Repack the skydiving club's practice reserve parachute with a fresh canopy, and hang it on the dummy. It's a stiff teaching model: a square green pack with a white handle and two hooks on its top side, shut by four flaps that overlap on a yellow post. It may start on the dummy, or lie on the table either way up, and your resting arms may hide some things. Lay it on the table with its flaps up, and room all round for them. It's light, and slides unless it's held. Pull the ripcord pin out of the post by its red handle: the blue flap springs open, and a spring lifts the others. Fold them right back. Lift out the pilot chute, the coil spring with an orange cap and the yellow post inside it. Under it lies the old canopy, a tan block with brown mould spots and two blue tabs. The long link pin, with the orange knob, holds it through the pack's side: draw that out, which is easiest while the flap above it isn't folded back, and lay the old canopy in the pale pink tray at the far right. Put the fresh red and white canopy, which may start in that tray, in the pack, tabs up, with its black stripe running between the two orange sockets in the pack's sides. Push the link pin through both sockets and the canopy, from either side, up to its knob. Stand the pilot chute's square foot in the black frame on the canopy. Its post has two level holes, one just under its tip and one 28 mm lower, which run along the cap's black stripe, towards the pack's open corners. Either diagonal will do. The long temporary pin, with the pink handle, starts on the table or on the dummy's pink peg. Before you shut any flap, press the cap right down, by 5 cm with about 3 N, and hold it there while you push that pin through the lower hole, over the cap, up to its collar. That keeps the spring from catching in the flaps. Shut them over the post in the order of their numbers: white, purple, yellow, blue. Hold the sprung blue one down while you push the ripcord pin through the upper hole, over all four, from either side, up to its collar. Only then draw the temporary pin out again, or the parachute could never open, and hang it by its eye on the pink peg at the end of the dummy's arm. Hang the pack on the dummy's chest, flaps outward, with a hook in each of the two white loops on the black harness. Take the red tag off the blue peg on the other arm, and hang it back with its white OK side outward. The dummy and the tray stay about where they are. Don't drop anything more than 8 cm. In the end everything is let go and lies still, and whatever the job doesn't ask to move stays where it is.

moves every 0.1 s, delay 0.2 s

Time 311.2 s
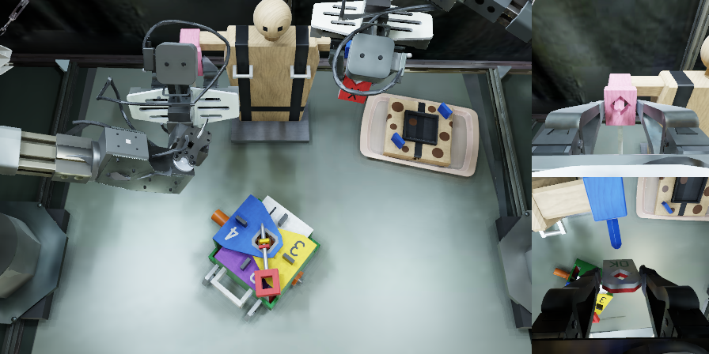C567 R535644349501598483598496480040 L473647363498525597400499499035

R498496489499519496490
R498496489499520497490
R498496490499520497490
R498495490499519497490
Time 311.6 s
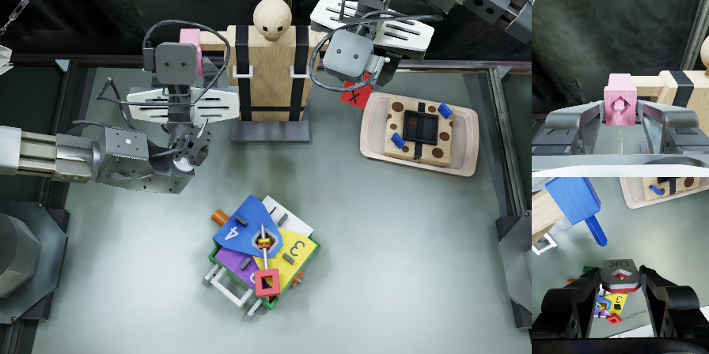C567 R536644347502598481588489454040 L473647363498525597400499499035

R498495491499520497490
R497496491500520497490
R497496492500519497490
R497496493500519497490
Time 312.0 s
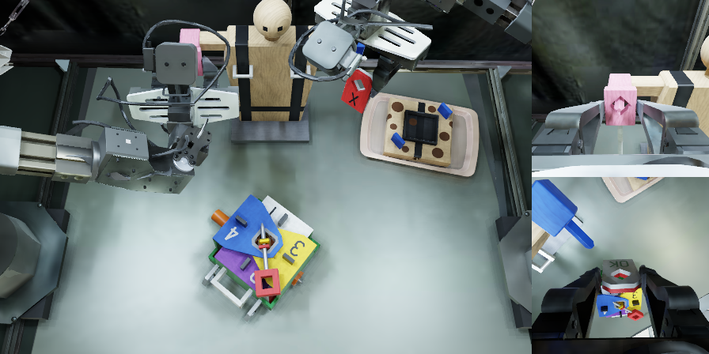C567 R536644346501598479571484432040 L473647363498525597400499499035

R497496494500519497490
R497496495501520497490
R497497495501520497490
R497497496501520496490
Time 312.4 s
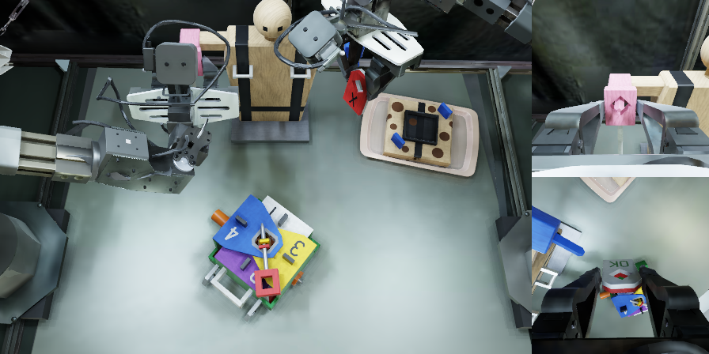C567 R536643345501598478550481416040 L473647363498525597400499499035

R497497496500519496490
R497498496500519497490
R497500496500520496490
R497500497500520496490
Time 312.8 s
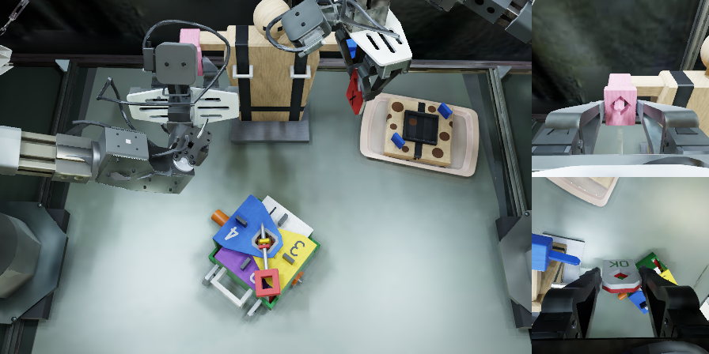C567 R536643345501598478524479405040 L473647363498525597400499499035

R497500497500520496490
R497500498500520496490
R498500498501520496490
R498500498501520496490
